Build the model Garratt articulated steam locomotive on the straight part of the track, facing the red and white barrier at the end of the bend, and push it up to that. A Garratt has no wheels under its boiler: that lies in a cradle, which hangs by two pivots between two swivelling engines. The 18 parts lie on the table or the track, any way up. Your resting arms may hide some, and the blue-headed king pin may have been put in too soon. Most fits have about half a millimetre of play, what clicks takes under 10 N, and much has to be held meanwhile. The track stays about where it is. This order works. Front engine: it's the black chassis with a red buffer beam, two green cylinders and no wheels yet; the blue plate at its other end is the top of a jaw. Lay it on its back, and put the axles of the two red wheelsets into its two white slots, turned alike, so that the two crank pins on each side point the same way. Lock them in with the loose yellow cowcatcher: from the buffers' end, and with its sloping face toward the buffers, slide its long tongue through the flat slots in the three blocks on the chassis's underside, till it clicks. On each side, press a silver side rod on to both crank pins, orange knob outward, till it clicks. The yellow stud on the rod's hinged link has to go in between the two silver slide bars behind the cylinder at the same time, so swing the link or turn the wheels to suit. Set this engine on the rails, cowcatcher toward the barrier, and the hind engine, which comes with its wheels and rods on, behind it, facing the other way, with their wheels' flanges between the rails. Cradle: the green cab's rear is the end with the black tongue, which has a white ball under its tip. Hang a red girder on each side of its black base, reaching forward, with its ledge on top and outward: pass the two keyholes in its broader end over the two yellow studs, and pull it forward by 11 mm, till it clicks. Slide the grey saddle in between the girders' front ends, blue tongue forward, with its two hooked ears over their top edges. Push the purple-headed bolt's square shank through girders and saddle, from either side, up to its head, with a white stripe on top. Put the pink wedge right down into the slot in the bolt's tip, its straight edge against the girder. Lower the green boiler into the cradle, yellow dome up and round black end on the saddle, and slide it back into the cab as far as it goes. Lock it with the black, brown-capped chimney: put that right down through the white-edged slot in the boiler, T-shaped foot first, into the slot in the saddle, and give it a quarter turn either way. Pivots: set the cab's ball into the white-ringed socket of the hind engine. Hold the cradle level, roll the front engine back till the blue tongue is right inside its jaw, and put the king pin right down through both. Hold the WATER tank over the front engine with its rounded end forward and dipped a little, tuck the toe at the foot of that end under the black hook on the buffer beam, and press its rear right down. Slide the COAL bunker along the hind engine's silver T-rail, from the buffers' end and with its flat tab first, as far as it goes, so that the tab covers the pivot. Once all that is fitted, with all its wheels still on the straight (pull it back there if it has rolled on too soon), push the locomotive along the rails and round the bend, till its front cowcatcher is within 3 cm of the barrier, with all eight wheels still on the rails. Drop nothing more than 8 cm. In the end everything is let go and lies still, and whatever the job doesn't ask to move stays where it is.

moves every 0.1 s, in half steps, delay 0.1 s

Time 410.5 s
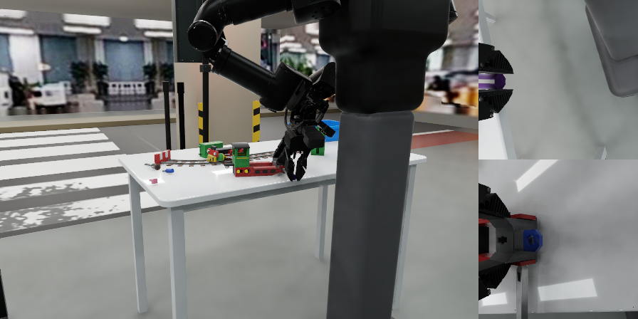C513 R535573560449586491518500402048e629475601 L545579526496597525402501482018e477469497

L499498514
L499498514
L499498514
L499498517
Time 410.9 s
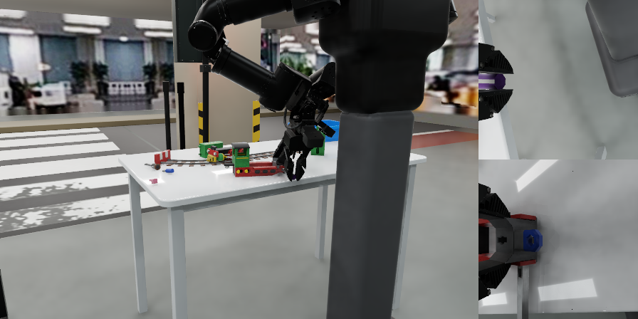C513 R535573560449586491518500402048e629475601 L545579527496597525402501482018e477469498

L499498517
L500496516
L502496514
L502496514
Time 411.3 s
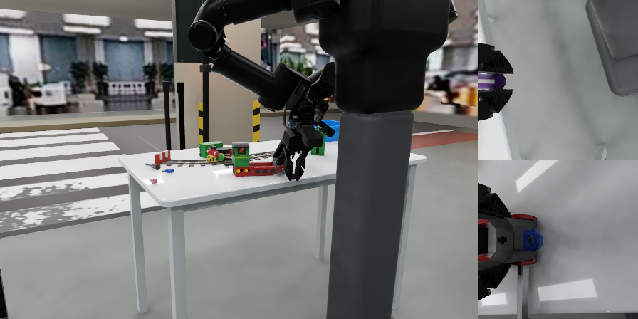C513 R535573561449586491518501402048e629475601 L544579527496597524402500482018e477469499

L502496514
L502496514
L501496511
L502496510
R501500496 L501498508
R501500496 L501498508
R501500496 L502498507
R502500494 L502498507
R502500494 L502498507
R502500494 L502498507
R502500494 L502498507
R502500494 L501498506
R502500494 L501498506
R502500494 L501498506
R502500494 L501498506
R502500494 L502498504
R502500494 L502498504
R502500494 L503498500504500501490
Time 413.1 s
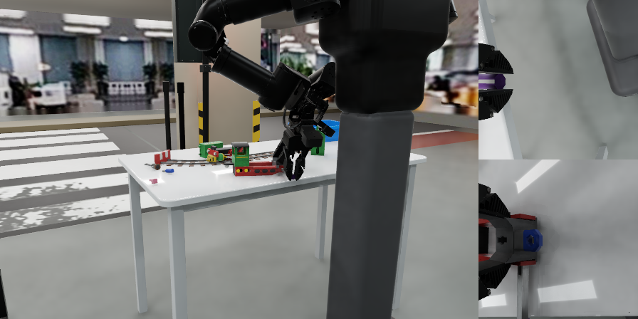C513 R535573561449586492517501402048e629475601 L544579528496597525402500482017e477469499

R501500493 L504498495
R502500491 L506498487
R502500491 L505498481500502500490
R502500491 L506500477500502500490
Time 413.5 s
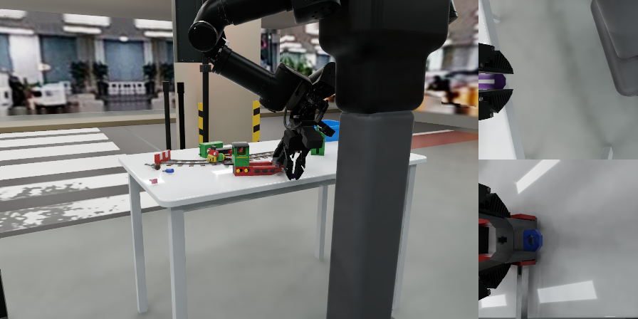C513 R535573562449586492517501402048e629475601 L544578528495596528402500482017e478469498

R502500491 L508502473
R502500494 L507502475
L505504481
L504504483
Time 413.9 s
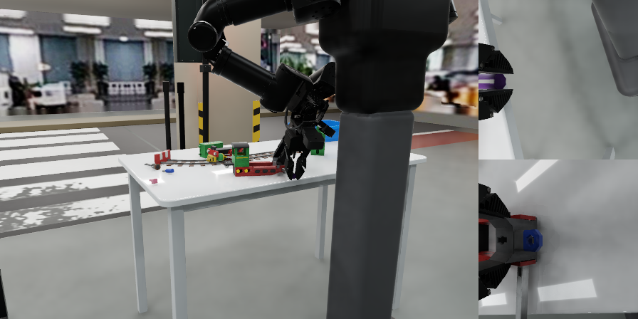C513 R536573561449586491518501402048e629475601 L545578527495595529401500483017e478470497

L504504483
L503504484
L503504484
L503502487
L503502490
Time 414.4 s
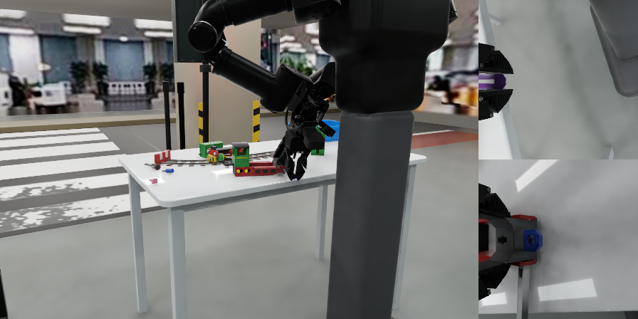C513 R536573560449586491518500402048e629475601 L545578526495596529401500483017e478470497

L499502494
hold
hold
hold
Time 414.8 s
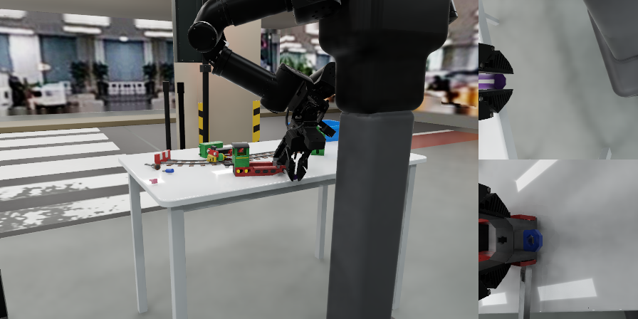C513 R536573560449586491518500402048e629475601 L546578525496596528401500483017e478470497

hold
L498500499509500502490
L500500497516500503490
L502502491507500501490
L501502496
L498500506
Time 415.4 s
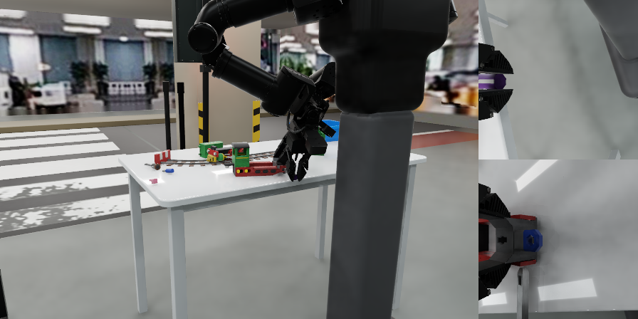C513 R536573560449586491518500402048e629475601 L546578525495594534401501484017e478472494

L497500510
L497500513
L497500513
L499500514
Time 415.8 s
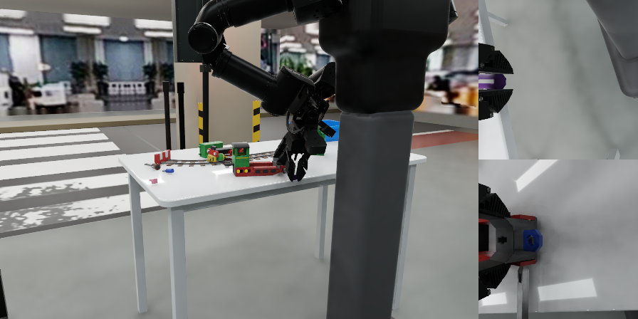C513 R536573560449586491518500402048e629475601 L545579525495594533401500483017e478472495

L499498514
L499498514
L499498514
L497498516
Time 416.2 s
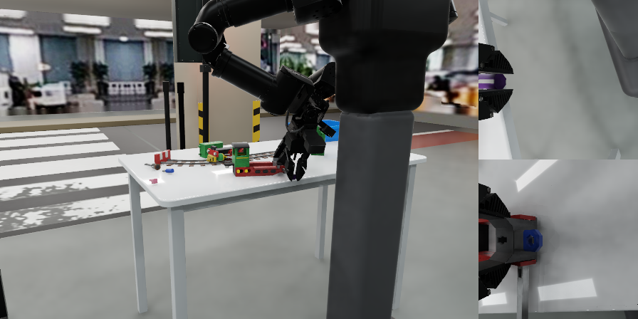C513 R536573560449586491518500402048e629475601 L545579527495594533401500483017e478471496

L499498517
L500498516
L500498513
L501498511
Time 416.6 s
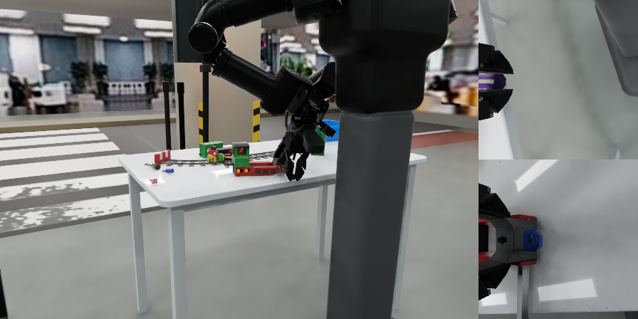C513 R536573561449586491518501402048e629475601 L545579527494594533401500483017e478471496

L501496511
L501496511
L500498510
L501498508
L502498507
R498500496 L501498506
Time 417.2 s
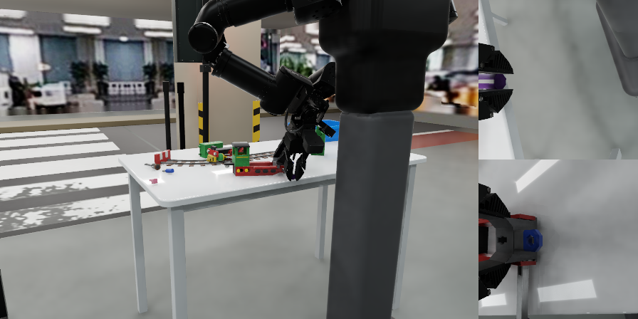C513 R536573561449586492517501402048e629475601 L545579528494594533401500483017e478471496

R498500496 L501498506
R499500494 L502498504
R499500494 L502498504
R499500494 L502498504
R499500494 L502498504
R499500494
R499500494
R499500494
R499500494
R499500494
R499500494
R499500494 L502498497503500500490
R499500494 L503498493
R501500493 L504500485503500500490
R501500493 L504500483
R501500493 L506502477500500500490
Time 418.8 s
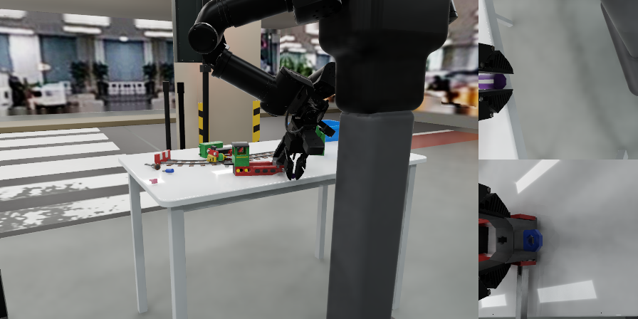C513 R536573562449586492517501402048e629475601 L545578529494593536401500484017e478472495

R501500493 L506502474
R499500494 L504504475
L503504480
L502504481
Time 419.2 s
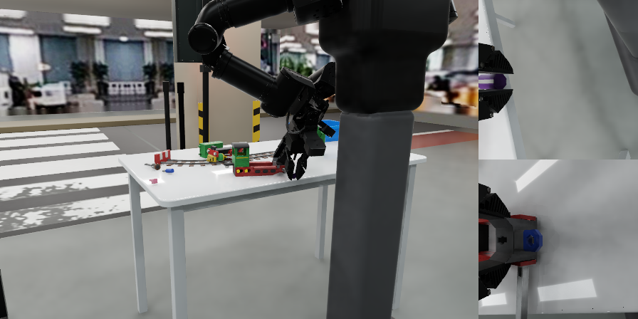C513 R536573561449586491518501402048e629475601 L545578527494592538401500484017e478472494

L501504483
L501504483
L501504483
L501504486
L500504490
L499504492
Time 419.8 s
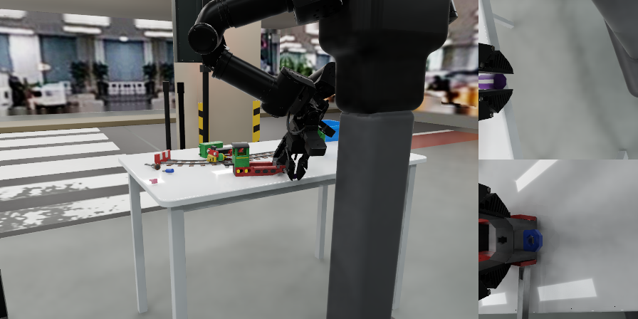C513 R536573560449586491518500402048e629475601 L546578526494593537401501484017e478472494

L498502496
hold
hold
hold
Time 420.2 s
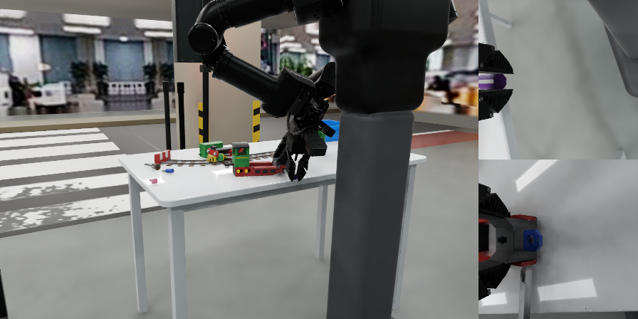C513 R536573560449586491518500402048e629475601 L546578525495593537401501484017e478473494

L500500500509500502490
L500502500516500503490
L502504491509500502490
L501502496
L499500504
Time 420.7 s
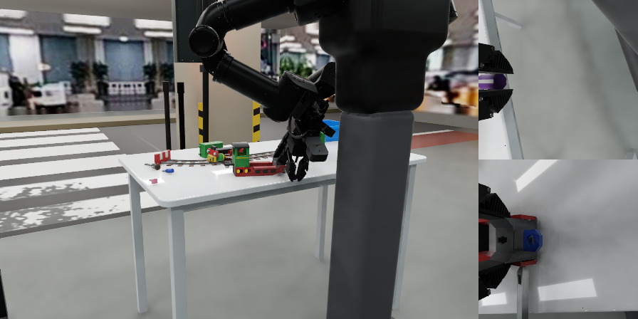C513 R536573560449586491518500402048e629475601 L546579525493590543401500484017e479475492

L499500507
L498500512
L500500516
L499498514
